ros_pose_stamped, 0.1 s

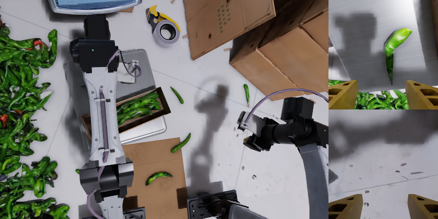R 266 -294 227, 0 1 -100, 82 -58 -1, 44. L 491 195 201, 8 0 -100, -100 3 -8, 50. Camera 314 177 851, 9 -26 -96, -9 -96 25
right_pose: {position: {x: 0.2662, y: -0.2945, z: 0.2274}, orientation: {x: -0.888, y: -0.460, z: 0.001, w: 0.004}}
right_gripper: {position: 0.0445}
left_pose: {position: {x: 0.4906, y: 0.1945, z: 0.2014}, orientation: {x: -0.695, y: 0.718, z: -0.028, w: 0.030}}
left_gripper: {position: 0.0498}

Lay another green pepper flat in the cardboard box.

right_pose: {position: {x: 0.2662, y: -0.2945, z: 0.2274}, orientation: {x: -0.888, y: -0.460, z: 0.000, w: 0.003}}
right_gripper: {position: 0.0449}
left_pose: {position: {x: 0.4970, y: 0.1986, z: 0.1785}, orientation: {x: -0.686, y: 0.727, z: -0.013, w: 0.024}}
left_gripper: {position: 0.0497}
